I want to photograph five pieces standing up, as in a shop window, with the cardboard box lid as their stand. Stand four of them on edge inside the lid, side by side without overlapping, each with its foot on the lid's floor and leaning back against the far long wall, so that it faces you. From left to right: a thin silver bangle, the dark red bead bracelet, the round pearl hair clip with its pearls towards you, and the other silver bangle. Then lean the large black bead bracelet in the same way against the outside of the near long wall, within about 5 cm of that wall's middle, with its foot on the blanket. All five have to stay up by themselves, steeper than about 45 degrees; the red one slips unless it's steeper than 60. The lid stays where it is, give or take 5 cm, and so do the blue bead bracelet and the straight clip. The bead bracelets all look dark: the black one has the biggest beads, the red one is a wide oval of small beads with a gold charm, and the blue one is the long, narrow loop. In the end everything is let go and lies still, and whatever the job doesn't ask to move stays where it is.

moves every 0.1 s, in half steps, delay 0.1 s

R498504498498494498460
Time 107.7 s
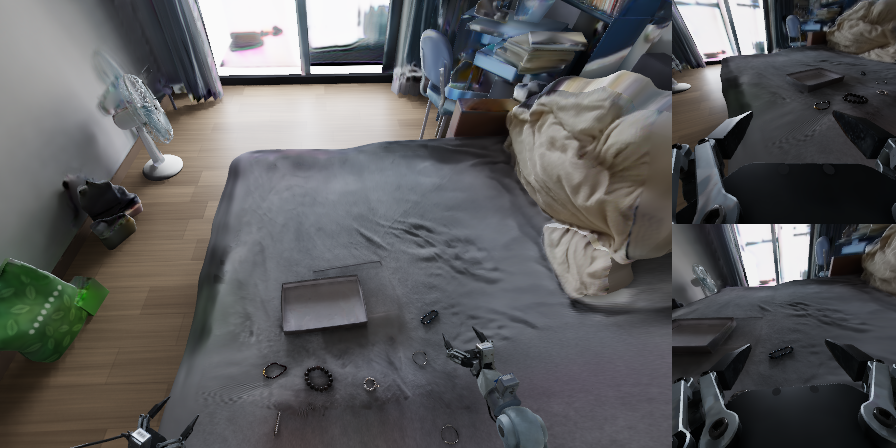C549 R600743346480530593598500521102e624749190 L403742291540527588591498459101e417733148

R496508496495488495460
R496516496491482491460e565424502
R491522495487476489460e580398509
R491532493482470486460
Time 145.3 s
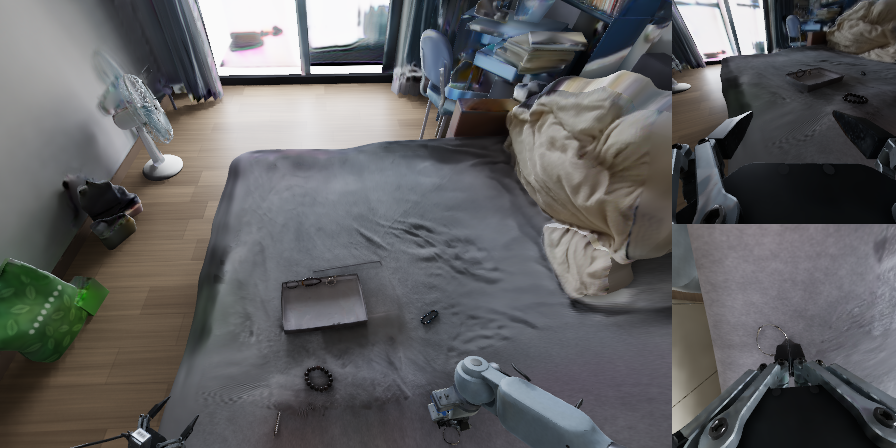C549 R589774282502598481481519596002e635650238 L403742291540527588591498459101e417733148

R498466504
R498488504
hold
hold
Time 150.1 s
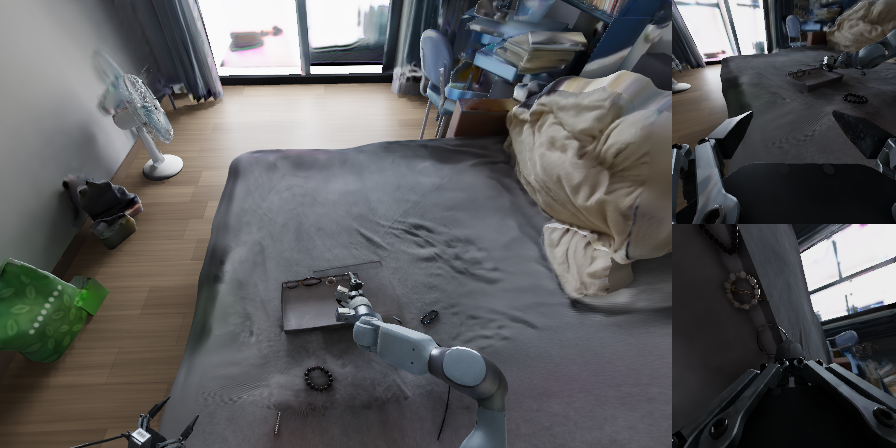C549 R518768410485534593524410537003e585687294 L403742291540527588591498459101e417733148

R499500494500500500509
hold
R500496502
hold
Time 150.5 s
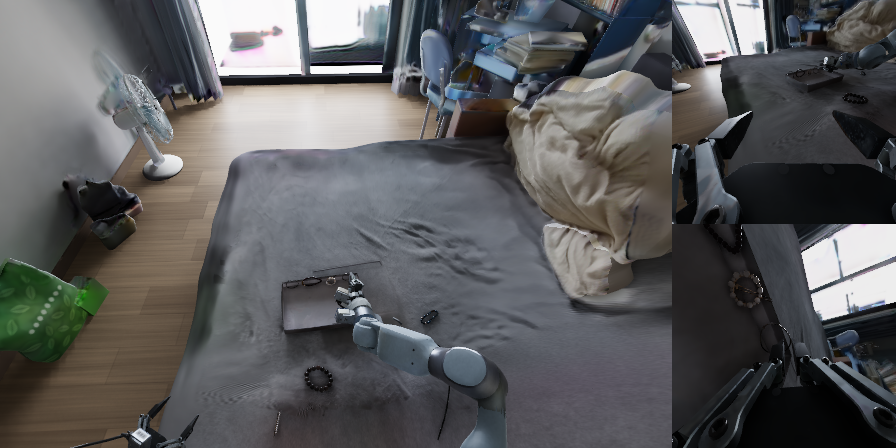C549 R518768409486535593524410537012e586686293 L403742291540527588591498459101e417733148

hold
R504490479500502500500
R505482457498502502500
R494482436489502505517
R485482427483502508517
R474476412475504513512
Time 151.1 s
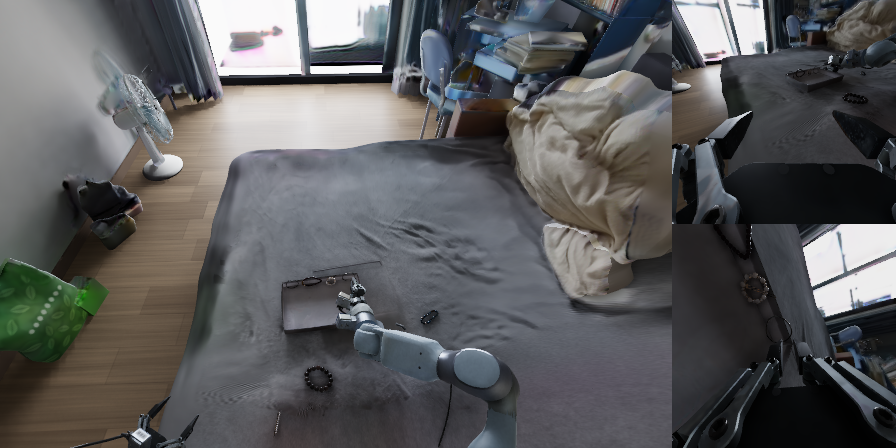C549 R520766400488539591527413541022e591683292 L403742291540527588591498459101e417733148

R472478401468506518500
R466474395466506518500
R467474395466506518500e518440480
R466476395466506518500e512440480
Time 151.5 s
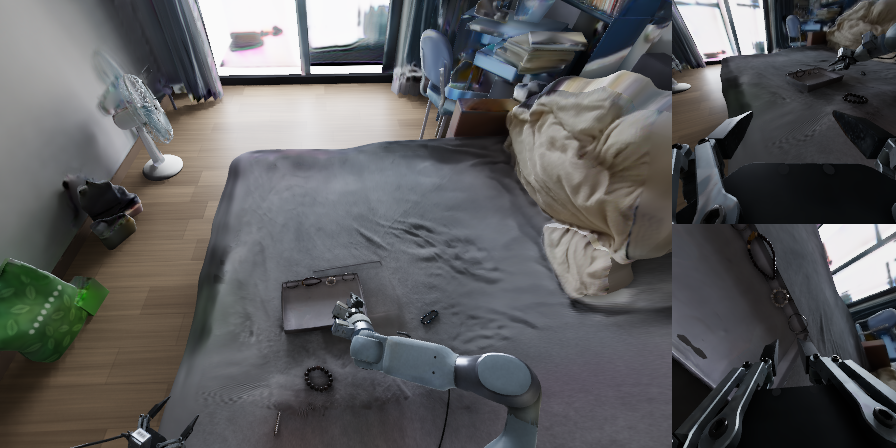C549 R516764380487558580539429558029e598676288 L403742291540527588591498459101e417733148

R472478399468506516500
R474486398468506516500
R472488397468506516500e514464482
R472492397468506516500e510460483
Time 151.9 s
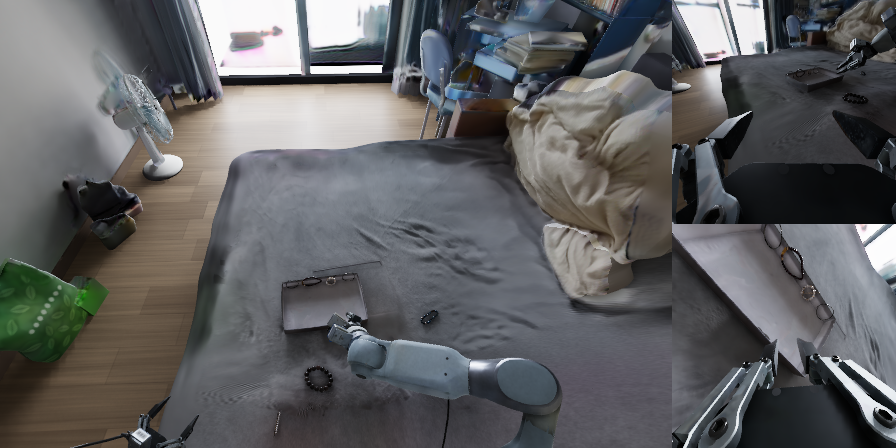C549 R511762358484575564551451571029e602668284 L403742291540527588591498459101e417733148

R474494400468506516500
R476502398466506516500
R476502400468508516500
R476506398468508516500e506470485
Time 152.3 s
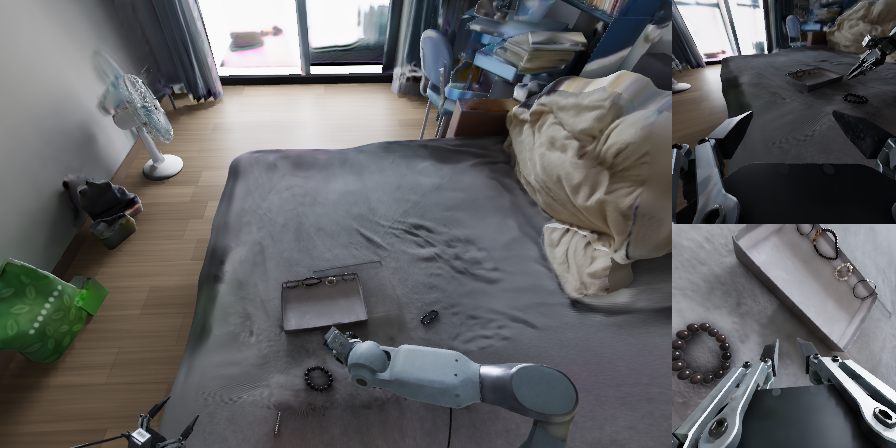C549 R506763337478587544559476577029e604663281 L403742291540527588591498459101e417733148

R476506400468506516500e502466484
R484506417473506511500
R488506435479506511500
R494502464489502505500e499482492
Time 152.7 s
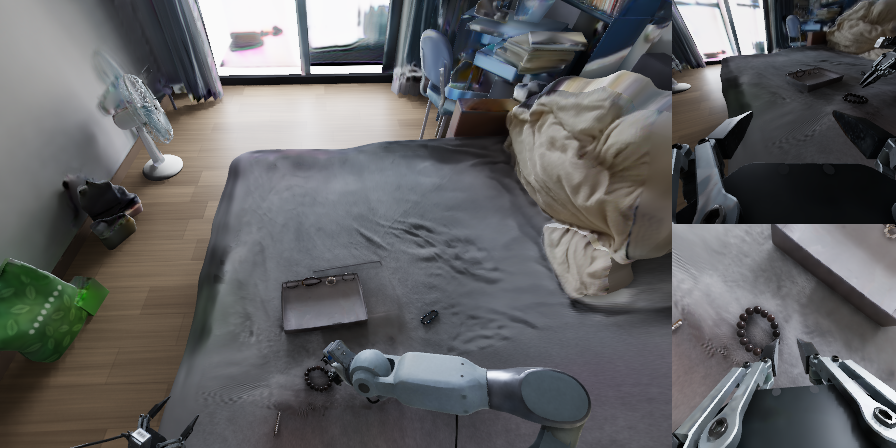C549 R502764318470592526565499576029e606659279 L403742291540527588591498459101e417733148

R497500488e493480495
hold
hold
hold
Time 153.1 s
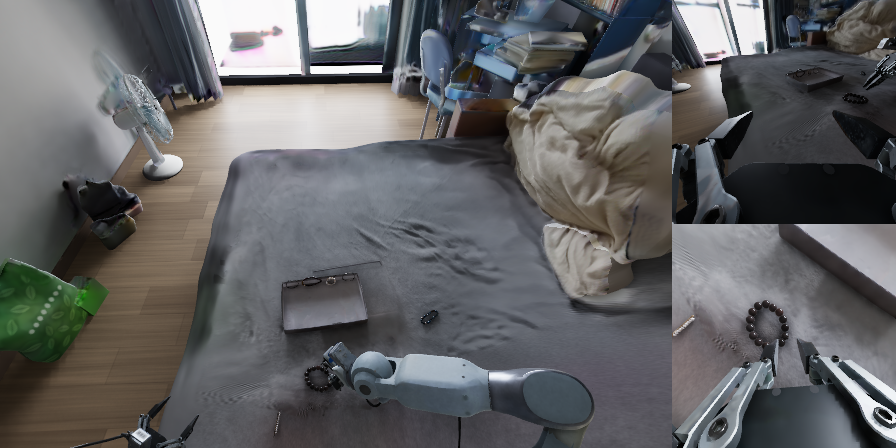C549 R501764315469592523565503576029e605657278 L403742291540527588591498459101e417733148

hold
R491510505500498502500
R485520510498498504500
R483528510496498504500e473490511
R483528510496498504500e467478510
R491530513
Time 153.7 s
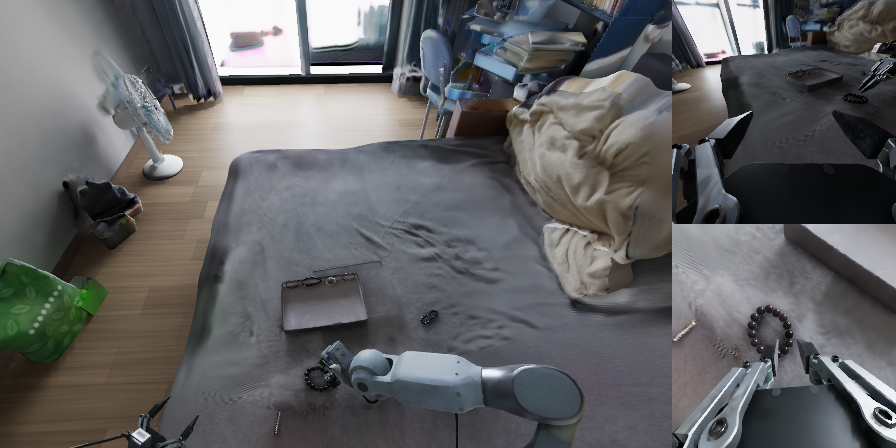C549 R497768317465591521564506577029e602658280 L403742291540527588591498459101e417733148

R493532513
R493528505e469490510
R494520501e468478504
R502508504502500498471
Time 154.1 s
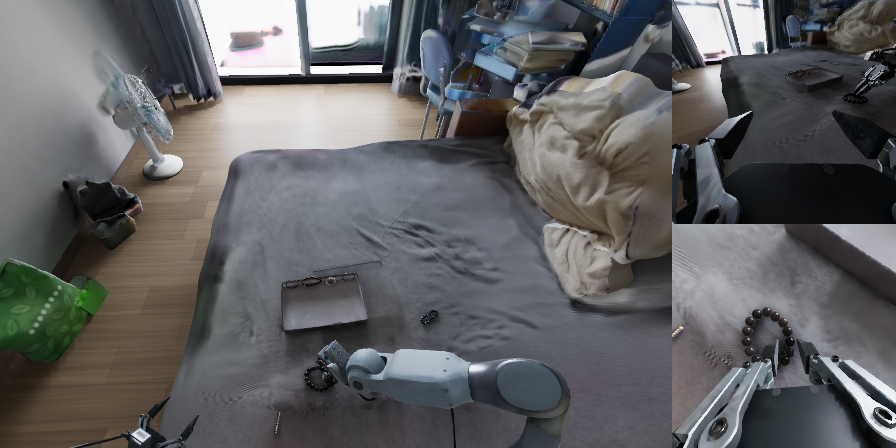C549 R495773318465591521563506577029e597656282 L403742291540527588591498459101e417733148

R504502504502500500471
R500500500500500500482
R500500498500500500490
R500500498500500500490
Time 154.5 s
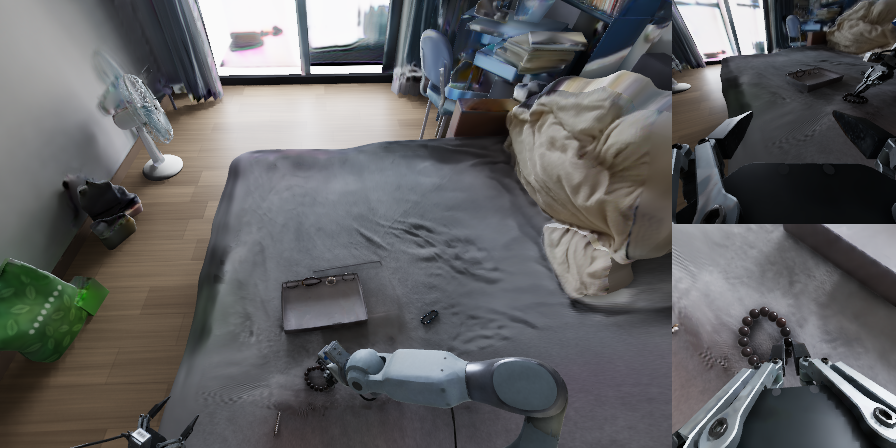C549 R496774319465591522563506577012e595654282 L403742291540527588591498459101e417733148

R500500500500500500490
R500478500
R502456500
R498440504
R496440502e493444471
R496462502e487456479
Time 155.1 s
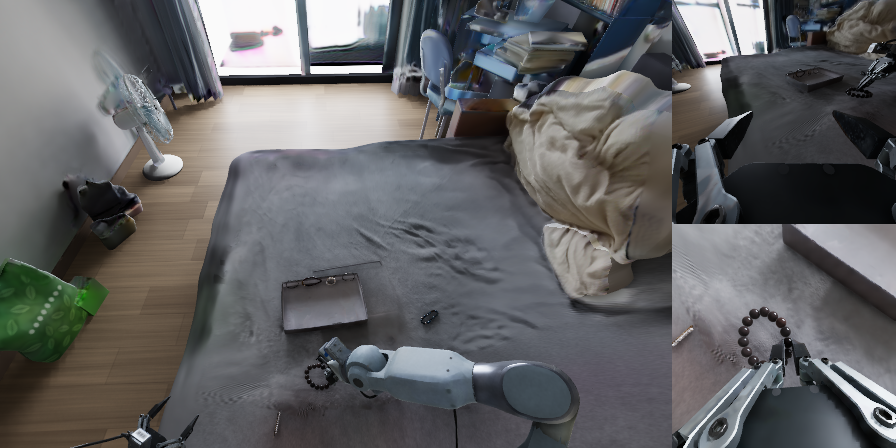C549 R496766319465591521564506577012e596650279 L403742291540527588591498459101e417733148

R502486504
R504502500
hold
hold
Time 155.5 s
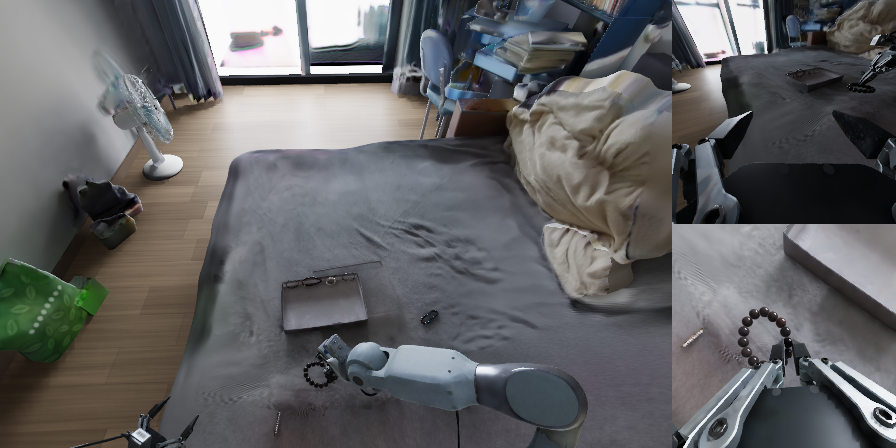C549 R496763319465591522563506577012e595645277 L403742291540527588591498459101e417733148

hold
R500498504506496499490
R501496508514492496490
R504494514524490495490e485476492
R504492518530486495490e485474490
R508494517531484492490
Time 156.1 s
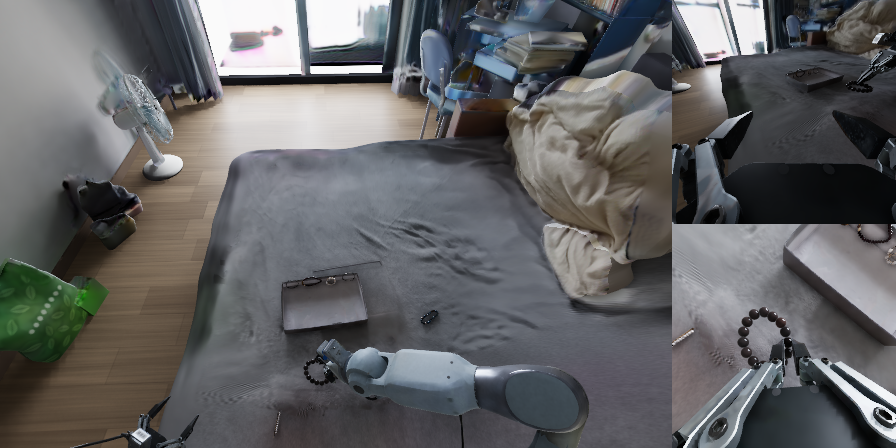C549 R496761322465588532559494581012e594643276 L403742291540527588591498459101e417733148

R506494519531486492490
R504494518531486492490
R504492518534484494490
R506494517534484494490e509518509
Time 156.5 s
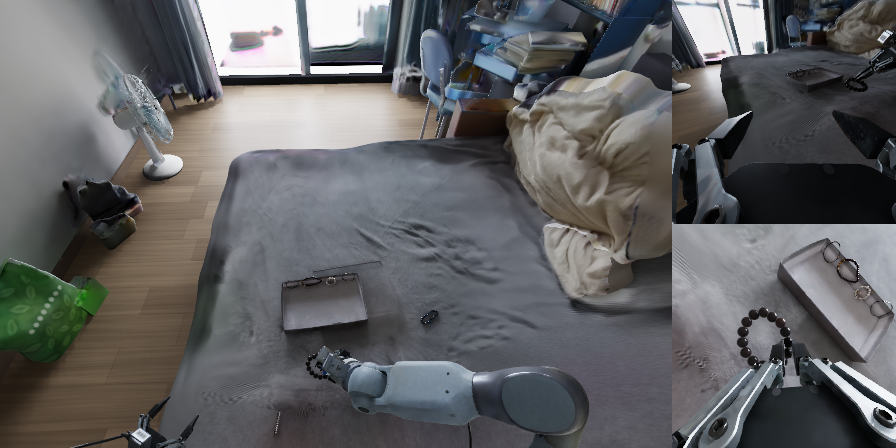C549 R497759327465580549549471582012e592641276 L403742291540527588591498459101e417733148

R508496515531486492490e510524513
R504498514530486495490
R502496516532484494490
R506500515531486492490
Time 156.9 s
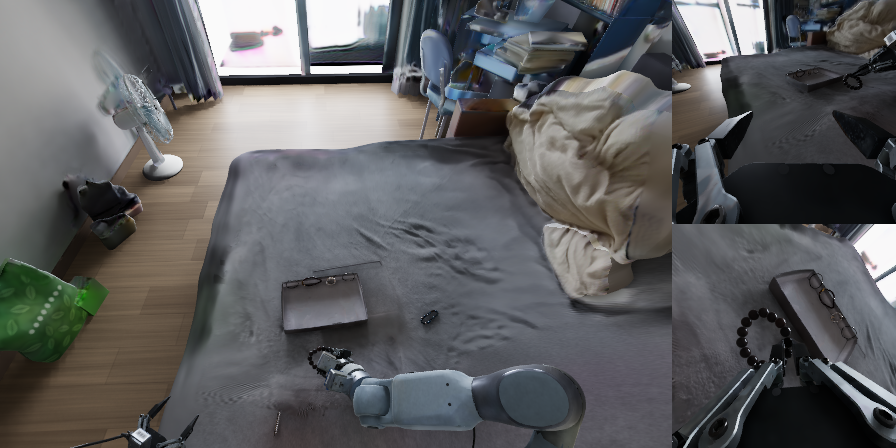C549 R497756332462567563538449577012e593644277 L403742291540527588591498459101e417733148

R508500515531486492490e504532518
R506500517531484492490e511540521
R508502519532486494490
R507502521532486494490
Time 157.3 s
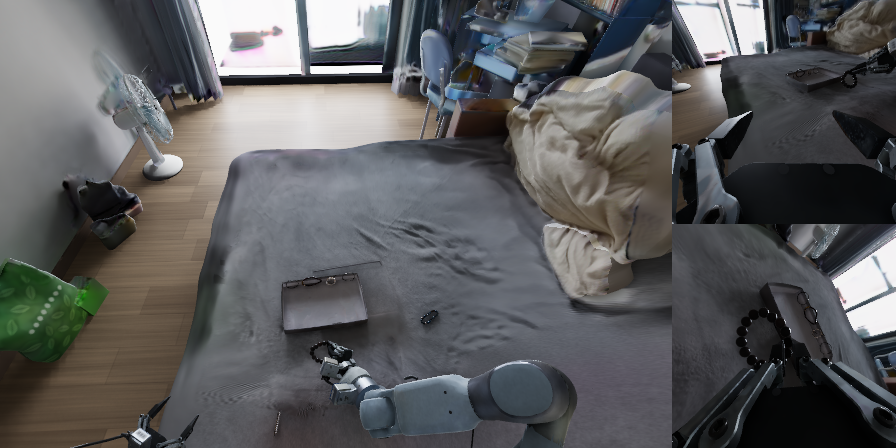C549 R498754337457552574526429565012e592648280 L403742291540527588591498459101e417733148

R507506521529486493490
R507504527531488492490e506544519
R508504531534488494490e513554521
R509516541532488494490
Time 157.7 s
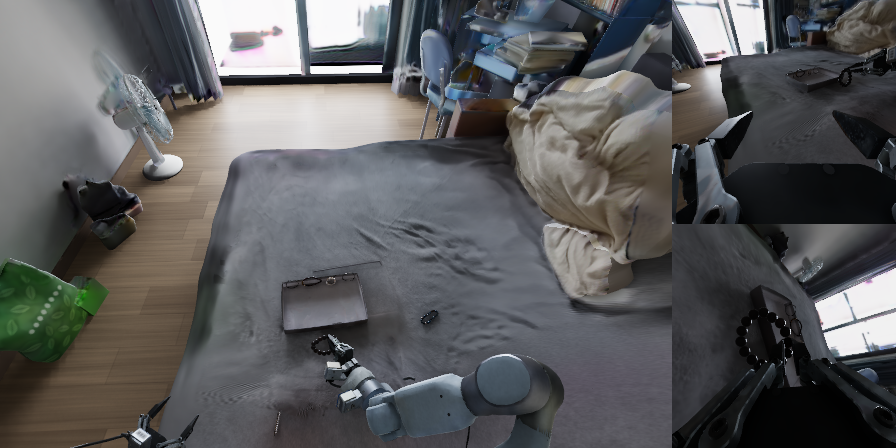C549 R498753342450535579516414548012e591654284 L403742291540527588591498459101e417733148

R506524552529488493490
R503536558518494496490e500560520
R499546561e512566517
R500530538
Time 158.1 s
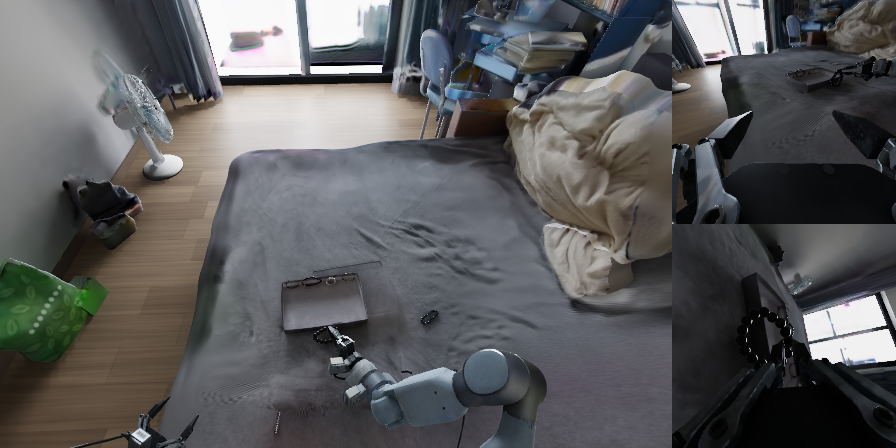C549 R498758351445524580510407534012e590664288 L403742291540527588591498459101e417733148

R498506514
hold
hold
hold
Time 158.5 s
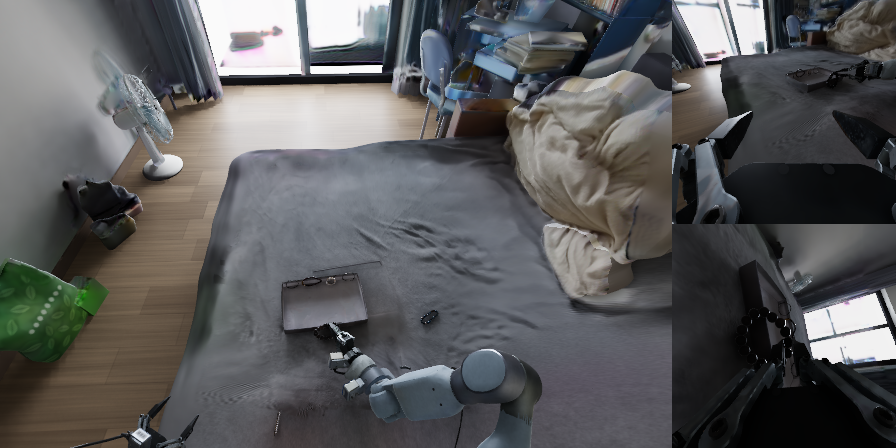C549 R498760354446523581510407534012e591668289 L403742291540527588591498459101e417733148

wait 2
R501506506
R499510510
R499512512
R497512512e512522501
R499508508e514518498
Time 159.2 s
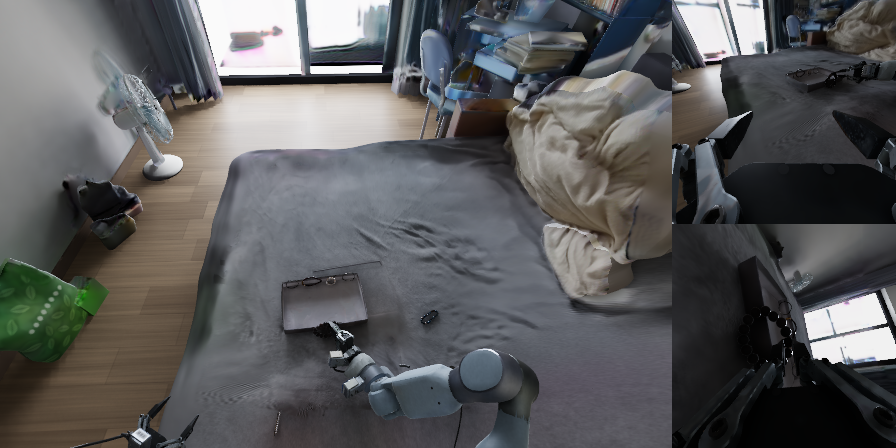C549 R497762356445523580511407534012e590670290 L403742291540527588591498459101e417733148

R503504506
R502500500500500500525
R504500496500500500525
R504500496500500500520
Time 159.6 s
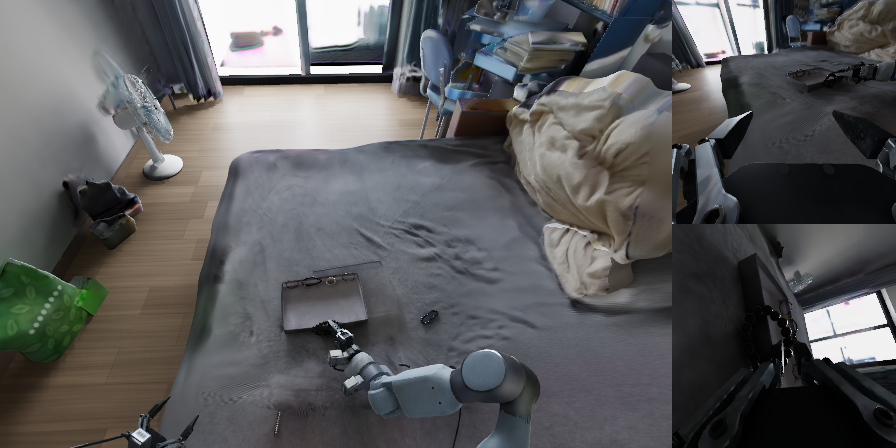C549 R497762357445523581511407534022e592672290 L403742291540527588591498459101e417733148

R502500498500500500506
hold
hold
hold
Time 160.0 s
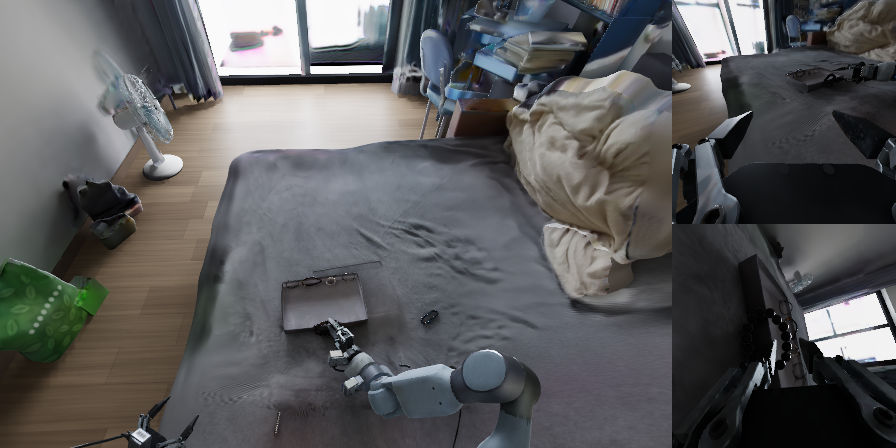C549 R498762357445523580511407534035e593671289 L403742291540527588591498459101e417733148

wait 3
R514494480
R527488459
R536486449
R536482449
R552468450500500498540e564472460
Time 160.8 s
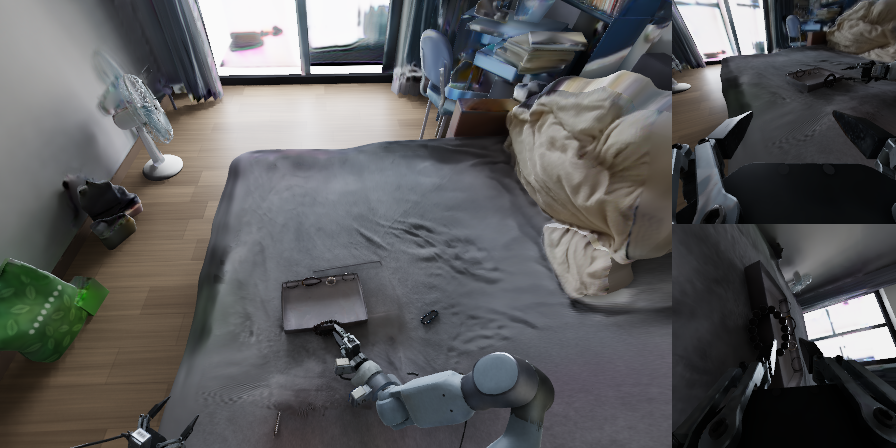C549 R503760349445523581511407534035e598668286 L403742291540527588591498459101e417733148

R564454446500500498540e578460444
R578444446498500500540
R580440442498498500537
R571448453500500500525
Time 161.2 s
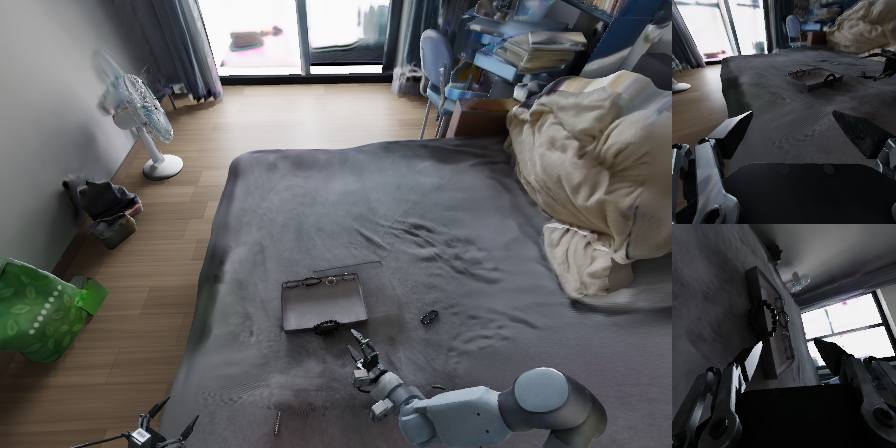C549 R517750339445523580510407534082e612661275 L403742291540527588591498459101e417733148

R558458461500502500513e559462423
R530478478e537484453
R511492495
hold
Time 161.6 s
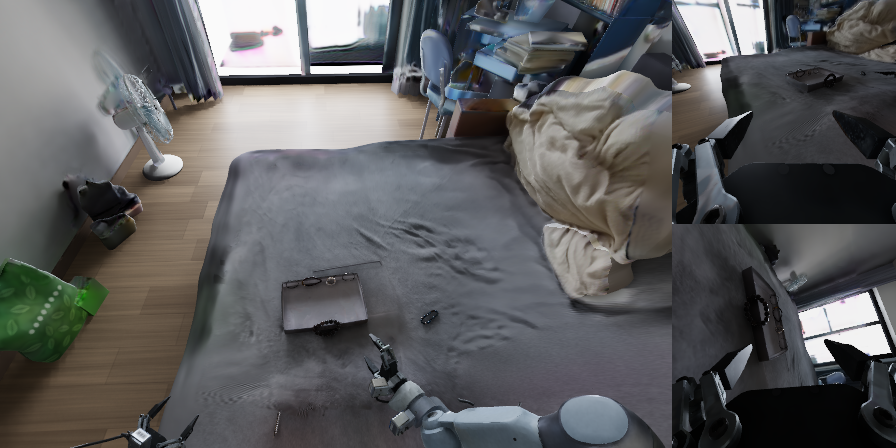C549 R527743333446523581511407534101e622654263 L403742291540527588591498459101e417733148

hold
hold
hold
hold
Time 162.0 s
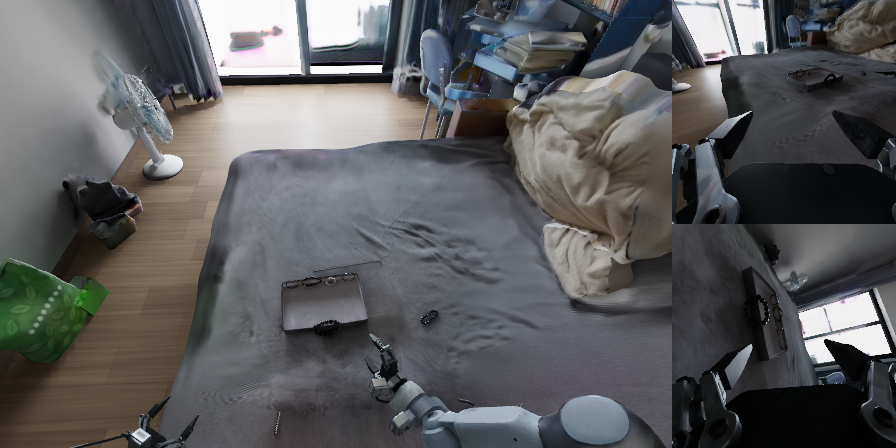C549 R527743333446523581511407534101e622653263 L403742291540527588591498459101e417733148

hold
hold
hold
hold
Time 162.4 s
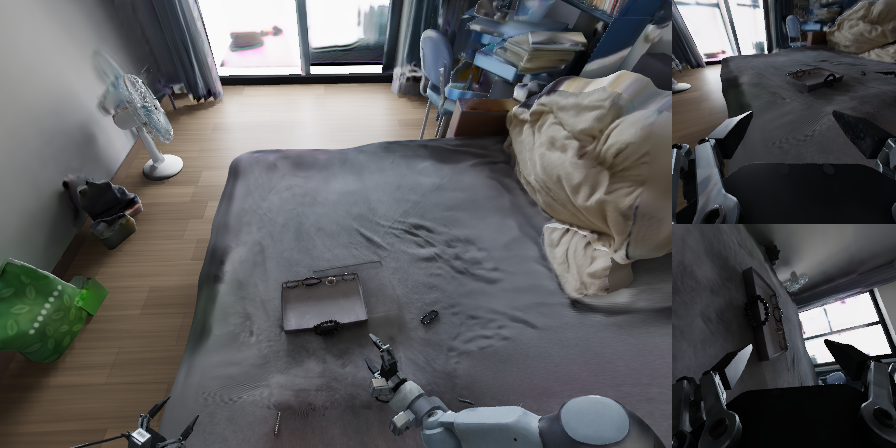C549 R527743333446523581511407534101e622653263 L403742291540527588591498459101e417733148

hold
hold
hold
hold
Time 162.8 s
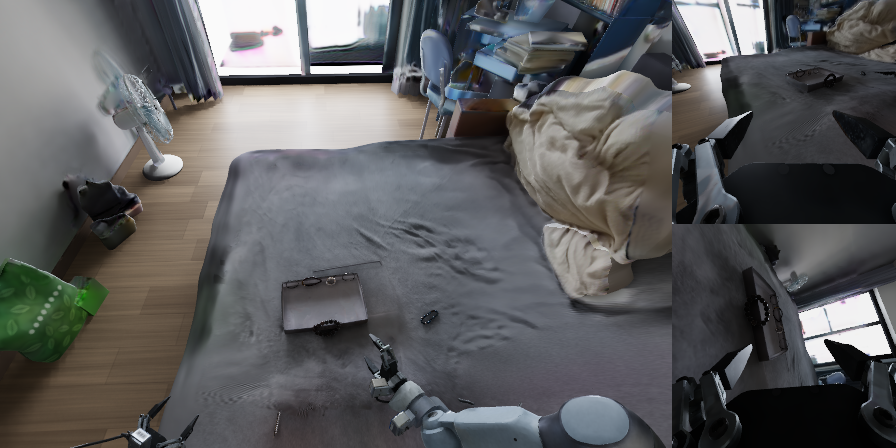C549 R527743333446523581511407534101e622653263 L403742291540527588591498459101e417733148

done
